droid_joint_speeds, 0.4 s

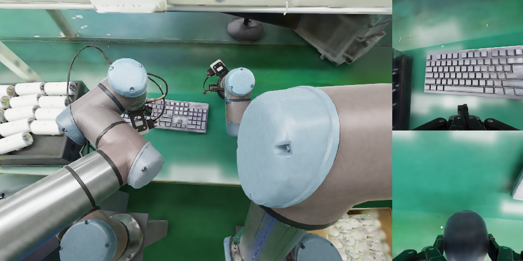R joints 96 -66 124 -181 -89 0, 589 -70 69, 54 6 -84, -11 99 0, 61. L joints 51 -108 133 -114 -67 -215, 396 256 174, 23 33 -92, -2 -94 -34, 0. Camera 78 -1 768, 40 5 -91, 6 -100 -3

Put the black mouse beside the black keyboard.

[0.04, -0.05, 0.42, -0.38, -0.10, 0.15, 0.77, 0.00, 0.00, 0.00, 0.00, 0.00, 0.00, 1.00]
